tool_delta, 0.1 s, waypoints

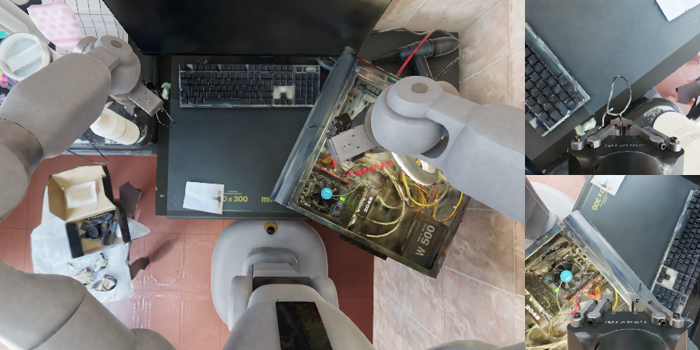R 167 688 111, -13 99 6, -40 -11 91, 23. L -283 857 227, -5 100 0, -63 -3 -78, 3. Camera 971, 2 100 5, 100 -2 0

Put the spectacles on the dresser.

R500500501500500500501 L490505497499500480497
